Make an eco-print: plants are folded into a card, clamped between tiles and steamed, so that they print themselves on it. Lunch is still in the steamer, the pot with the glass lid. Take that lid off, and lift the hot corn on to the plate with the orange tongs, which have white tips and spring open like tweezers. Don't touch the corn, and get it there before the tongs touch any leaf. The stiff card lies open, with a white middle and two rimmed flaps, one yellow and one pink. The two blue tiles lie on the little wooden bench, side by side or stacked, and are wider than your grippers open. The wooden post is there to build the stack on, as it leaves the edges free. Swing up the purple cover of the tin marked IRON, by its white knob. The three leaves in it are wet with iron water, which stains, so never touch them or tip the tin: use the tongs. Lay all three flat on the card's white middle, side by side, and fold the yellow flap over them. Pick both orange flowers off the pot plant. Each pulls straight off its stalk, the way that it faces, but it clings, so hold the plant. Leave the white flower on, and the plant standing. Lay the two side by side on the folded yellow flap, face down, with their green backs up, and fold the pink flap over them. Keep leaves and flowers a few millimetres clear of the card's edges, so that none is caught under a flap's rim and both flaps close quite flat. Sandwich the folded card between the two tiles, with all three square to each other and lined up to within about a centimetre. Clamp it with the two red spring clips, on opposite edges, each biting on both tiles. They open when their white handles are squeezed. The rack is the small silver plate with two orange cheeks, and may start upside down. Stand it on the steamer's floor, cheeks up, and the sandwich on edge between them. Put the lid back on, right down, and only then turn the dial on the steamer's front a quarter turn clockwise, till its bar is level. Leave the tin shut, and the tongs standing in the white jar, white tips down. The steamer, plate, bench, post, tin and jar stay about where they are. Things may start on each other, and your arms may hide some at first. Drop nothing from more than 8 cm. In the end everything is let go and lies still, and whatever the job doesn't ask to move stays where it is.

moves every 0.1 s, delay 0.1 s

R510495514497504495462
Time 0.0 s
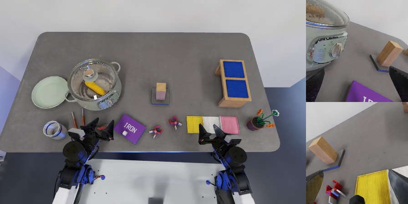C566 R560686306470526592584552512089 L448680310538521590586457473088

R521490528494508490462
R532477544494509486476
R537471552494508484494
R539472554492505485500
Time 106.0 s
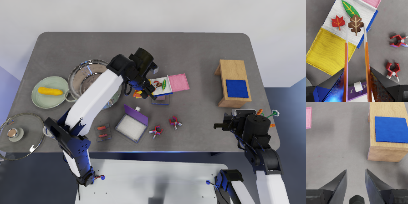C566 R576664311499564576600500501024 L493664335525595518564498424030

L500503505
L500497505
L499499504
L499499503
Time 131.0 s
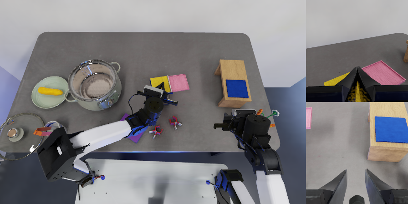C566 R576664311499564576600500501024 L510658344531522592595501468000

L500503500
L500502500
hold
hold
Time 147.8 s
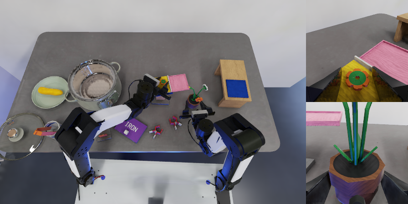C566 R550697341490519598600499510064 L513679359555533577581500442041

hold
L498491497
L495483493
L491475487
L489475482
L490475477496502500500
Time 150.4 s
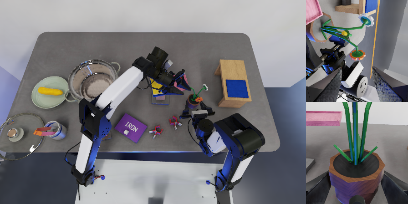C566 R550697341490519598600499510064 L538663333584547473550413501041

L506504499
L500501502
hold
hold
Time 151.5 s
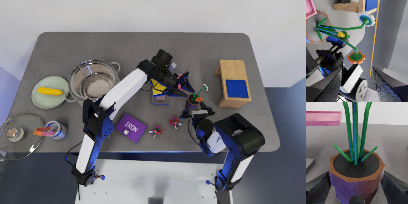C566 R550697341490519598600499510064 L540665332583548473550413501041

L526514492
L522511494
L516507498
L513507499
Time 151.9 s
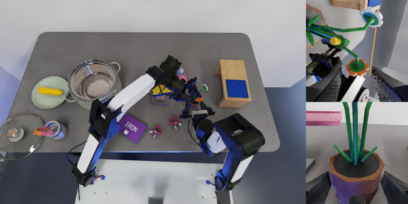C566 R550697341490519598600499510064 L549670329583548471550414502041

L508504499500499499478
L504501500500500499478
L501500502500499500489
L500500501500499500489
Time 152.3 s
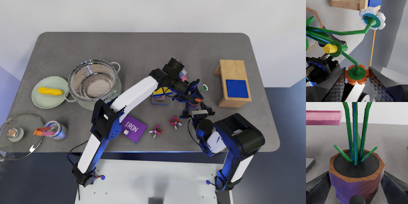C566 R550697341490519598600499510064 L552671328583547471550413502031

L500500501500500500489
hold
hold
hold
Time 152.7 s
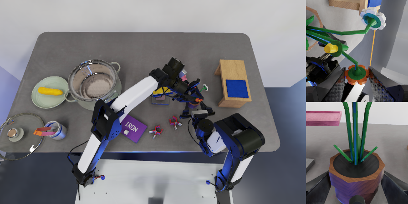C566 R550697341491519598600499510064 L552671328583547471550413503031

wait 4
L500500497
L500500494
L500500490
L500499487
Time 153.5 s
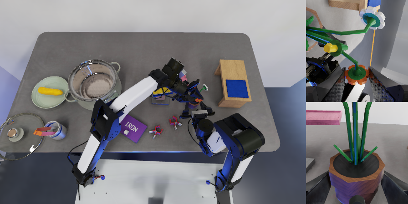C566 R550697341490519598599499510064 L551671328584547472549413502031

L501499485
L502499482
L502499485
L503497488
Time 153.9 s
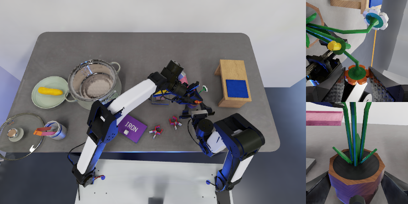C566 R550697341490518598599499510064 L551672326584548474550413502031

L502497490
L502497490
L502497490
L502497490
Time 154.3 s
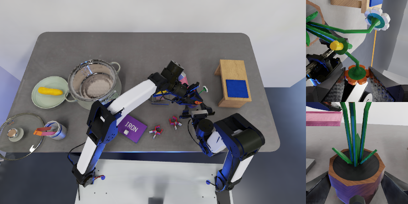C566 R550697341490518598600499510064 L551672325584548474550414502031

L502497492
L500497498
L499498503
L499499503
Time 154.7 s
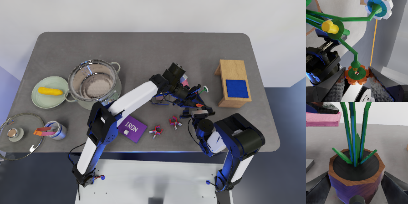C566 R550697341491518598600499509064 L552671322583547471550413503031

hold
hold
hold
R514499490496498502490
R529497479492496504490
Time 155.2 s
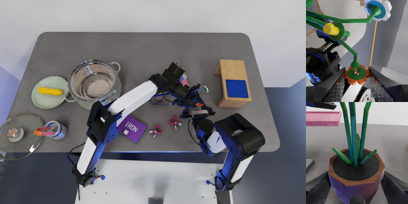C566 R552696340489520597599500511064 L552671323583547471550413503031

R546495471489497504490
R553496467487497503490 L499501502
R558497468489497497490 L491496497
R558499469491496492490 L484491493
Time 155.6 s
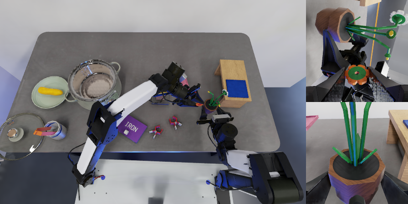C566 R571691330489527596599505510064 L551671322583547471550413503031

R558502473495498492490 L474485492503500499490
R559503478500500494490 L468483490505500499490
R562502485505503497490 L469488499515500498490
R563500490509504499490 L472494508524499497490
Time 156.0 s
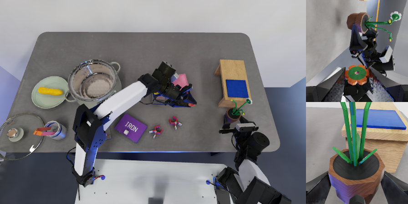C566 R599693318497533594600501503064 L539665320584548476549413497031

R562500493511502499490 L474500517531498497490
R561502493512500498490 L476500521534498498490
R544508495510497498490 L477499523536498499490
R528512497507496498490 L477499522536498500490
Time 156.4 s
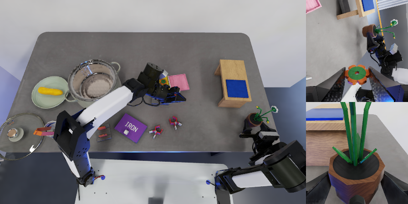C566 R623697314502522598600502498064 L529665327586550498547419465031

R510514499504496498490 L476499523536498502490
R502515499502498499490 L476498523536498503490
R497512500 L475498523536497505490
R498510500 L475497523536496506490
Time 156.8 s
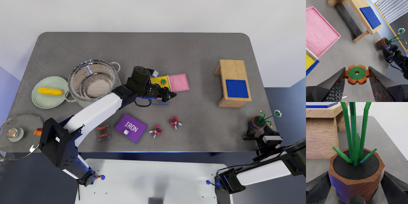C566 R626703314500519598600502500064 L521666334585548520550438439031

R498505500501498499525 L475497523535495507490
R498501500501499500525 L475496523535495508490
R498501499500499501518 L477497521531495509490
R498503499 L479497519528495508490
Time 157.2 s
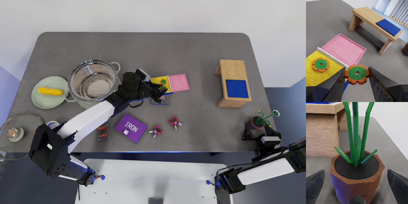C566 R626704314499518598600499501087 L510666343579540547559476422031

R498503499 L483500515522496507490
R498503499 L486503512518496506490
R499502499 L493512507511498503490
L497521503505499501490
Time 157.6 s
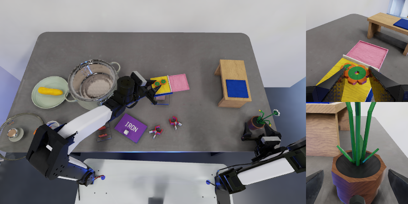C566 R626704314498518598600500502087 L505668348573533559563498423031

L500516501
L500504500
L501497500
hold
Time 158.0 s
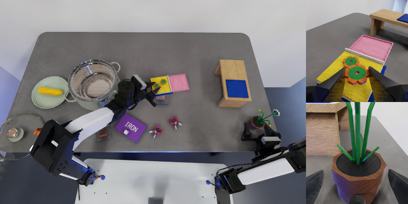C566 R625704314498518598600501502087 L505672348573533560563499423031

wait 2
L504507504
L508515509
L507516508
L504511504
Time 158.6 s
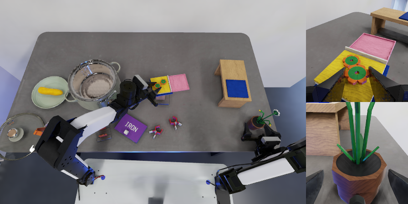C566 R625704314498518598600501502087 L507677350573533559563499423031

L502507502
L501508501
L500506500500500500514
L500503500500500500511
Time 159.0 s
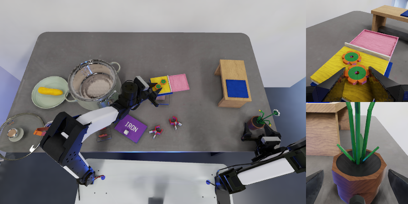C566 R625704314498518598600501502087 L507679351573532560563499423034

L500502500500500500507
L500502500
L500502500
L500502500
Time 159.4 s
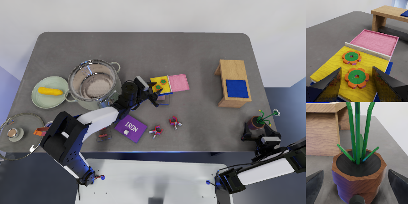C566 R625704314498518598600501502087 L508679351573532560563499423041

hold
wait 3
R500498490 L497492497
R501495480 L494483494
R500494476 L488475489
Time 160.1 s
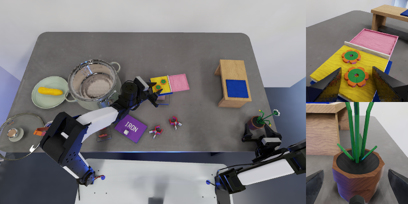C566 R626703312499518598600501501087 L507678350573532560563499423041

R499495476 L484474486
R498495475 L474474480499499501500
R498495475 L466473475499497500500
R487493472498497502460 L452483473500491500500
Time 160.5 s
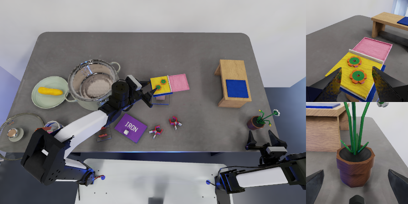C566 R627700301500518598600500500087 L497665343571531563566500425041

R479492471497496503460 L442494472500486500500
R477495480498496505460 L461501484499489500500
R456494496496493506460 L461500485499488499500
R442490507495490504460 L448500479500484499500
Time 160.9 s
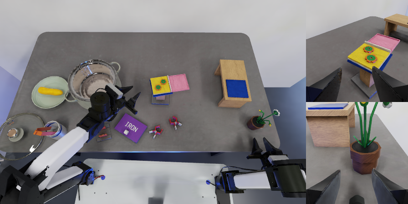C566 R620698294495521598600504504034 L480663336562531572575501434041

R434491511492485505475 L435499474501478498500
R435493512490482507495 L435500474501476498500
R435494512489477506500 L435501474500475499500
R436495511488474504500 L434502473500473499500
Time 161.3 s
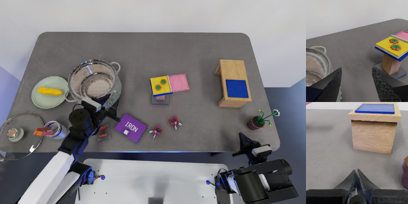C566 R596693299473529592596506527000 L456662328541527587590501457041

R440496509488473501500 L439504474500474499500
R444495509489473499500 L444505476499475499500
R446495510491473496500 L457504481499480498500
R447495511494473494500 L467503485500484498500
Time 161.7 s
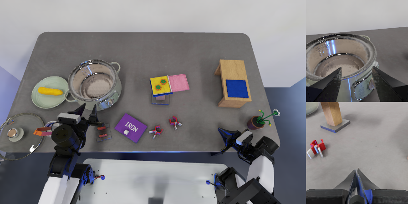C566 R571692303440540569579512561000 L433662319510526596599501489041

R444495513498475492500 L484502492500491499500
R441495515501477491500 L494500497500497499500
R447492530507489494500 L499499499
R455491543512500499500 L500498499
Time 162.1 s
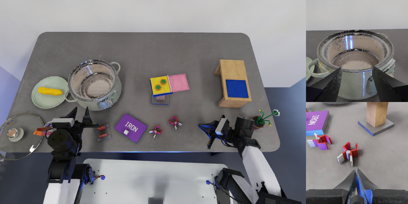C566 R546691309424549542551506586000 L426663317499526596600500501041

R481488555516514508500 L502498499
R503487560516522515500 L501498499
R515485557516522516500 L501498499
R517483551516518516500
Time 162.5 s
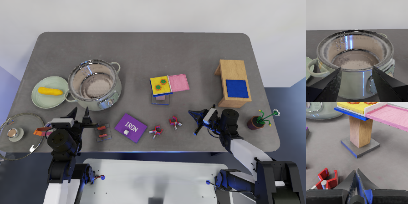C566 R543691328430532564567500574000 L427663317500526596600500500041

R513485542514513514500
R508486536512510512500
R498488531509506507500
R489492526505504503500
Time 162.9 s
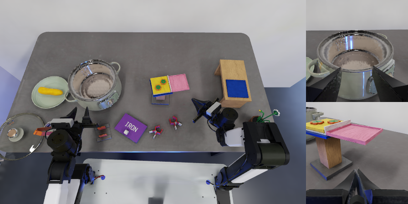C566 R547688342436513575576500565000 L427663317500526597600500500041

R491496515
R498499507
R501500503
R501499503
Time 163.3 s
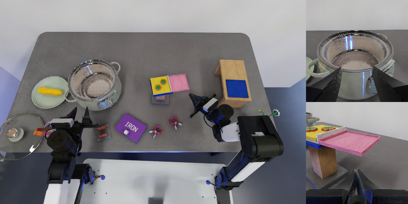C566 R544688345436512576576500565000 L427663317500526597600500500041

R501498503
R501498503
R501499502
hold
hold
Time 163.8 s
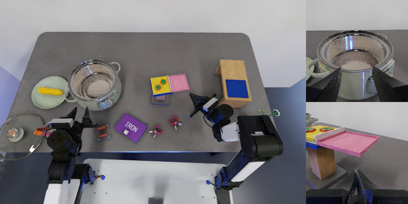C566 R544688345437512576577500564000 L427663317500526597600500500041

hold
R494499507
R488498514
R487497515
R490496513
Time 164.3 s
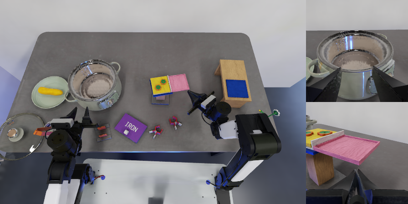C566 R541686349436511576577499564000 L427663317500526597600500500041

R496490507
R499485502
R498478500
R496476499
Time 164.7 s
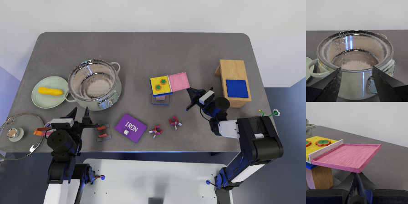C566 R540681352437511577577499564000 L427663317500526597600500500041

R493474499
R490475498
R486477497
R483479496
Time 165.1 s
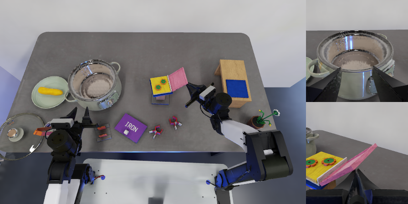C566 R536670351437510577577499564000 L427663317500526597600500500041

R479483496
R476485496
R473490495
R473493495499500500500
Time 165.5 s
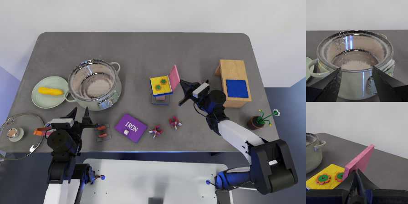C566 R527663350436511576577499564000 L427663317500526597600500500041

R472498495
R472501495
R474502494
R477499494
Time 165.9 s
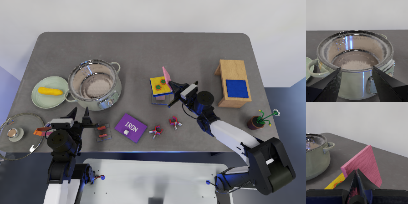C566 R516663347436513575576500565000 L427663317500526597600500500041

R491485493
R503474492
R506479495
R502494498
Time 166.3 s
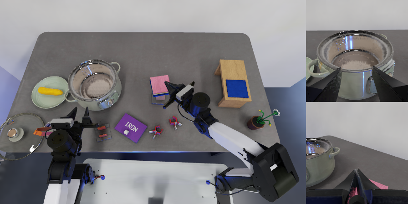C566 R512656344436510576576499564000 L427663317500526597600500500041

R501504500
hold
hold
hold
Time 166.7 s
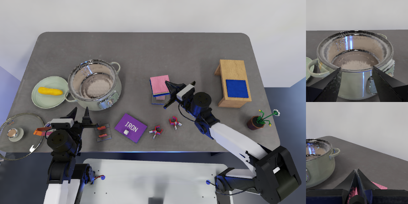C566 R512657344436512576576499564000 L427663317500526597600500500041

R507494493
R513488486
R525484480499502499540
R534486477497502498540
R549496487493507494539
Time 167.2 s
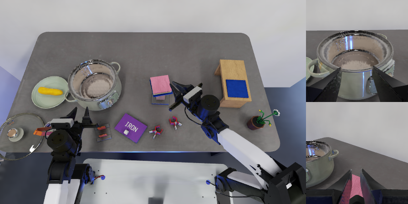C566 R522650337439512578579499562031 L427663317500526597600500500041

R559506497489511490519
R565514504485515489506
R564513505485515490500
R564512506485515492500
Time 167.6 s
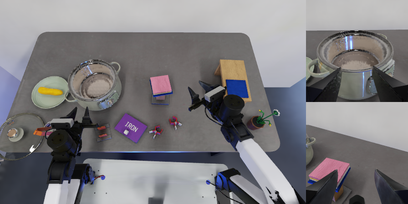C566 R544651337455528585588499547049 L427663317500526597600500500041

R564511505485515493500
R564510505485515495500
R563510505484515496500
R563510505484515498500
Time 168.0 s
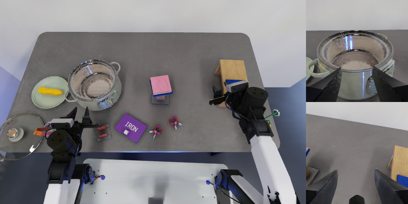C566 R574655340481550584597500522049 L427663317500526597600500500041

R563509505485514499500
R561509505486513501500
R559508505487512502500
R547512506489508503500
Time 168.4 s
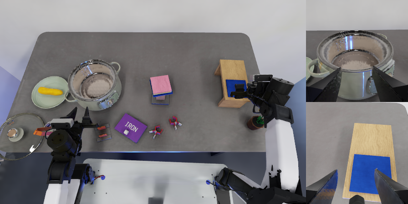C566 R596659342496564577600503503049 L427663317500526597600500500041

R537516508492506503500
R517520510496502502500
R504521511
R498511508
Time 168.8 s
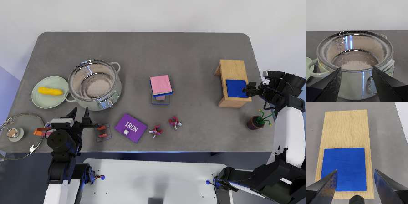C566 R609667344500572570600507494049 L427663317500526597600500500041

R499503504
R500498502
R500498501
R500499501
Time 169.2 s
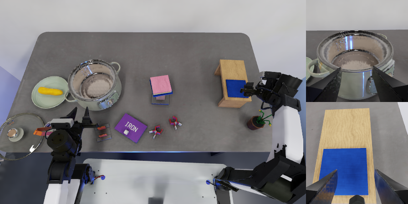C566 R609669345499571570600507495049 L427663317500526597600500500041

hold
R499509506
R499520512
R499526515
R500525515
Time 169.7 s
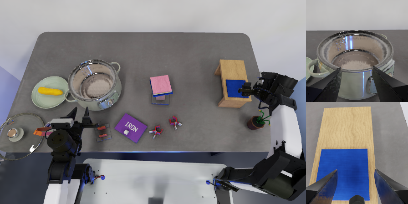C566 R608674348499571570600506495049 L427663317500526597600500500041

R501520512
R501517508
R500512505
R500510502
